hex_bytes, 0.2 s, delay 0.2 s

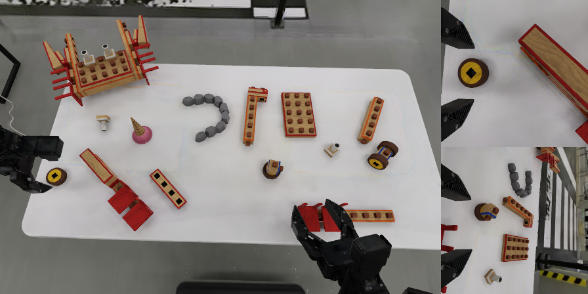R 213 617 109, -17 50 85, 98 0 19, 73. L -474 696 212, 0 100 0, 5 0 -100, 75. Camera 740, 0 92 39, 100 0 0

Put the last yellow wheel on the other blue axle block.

80080080080080080049F7FD8027FB8027FF7F6474
